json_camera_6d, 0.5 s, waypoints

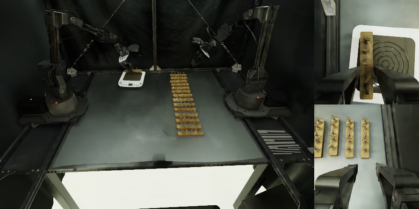R 239 -270 1148, -63 61 48, 0 -62 79, 27. L -169 -228 1142, 44 70 57, 2 62 -78, 22. Camera 588, -1 -79 -62
{"right": {"position": [0.239, -0.270, 1.148], "rotation": [-0.773, -0.497, -0.393, -0.003, -0.617, 0.787], "gripper": 0.027}, "left": {"position": [-0.169, -0.228, 1.142], "rotation": [0.898, -0.354, -0.263, 0.018, 0.625, -0.781], "gripper": 0.022}}

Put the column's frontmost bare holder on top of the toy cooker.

{"right": {"position": [0.239, -0.271, 1.148], "rotation": [-0.774, -0.488, -0.404, -0.013, -0.625, 0.781], "gripper": 0.027}, "left": {"position": [-0.169, -0.219, 1.150], "rotation": [0.896, -0.359, -0.262, 0.018, 0.617, -0.787], "gripper": 0.000}}
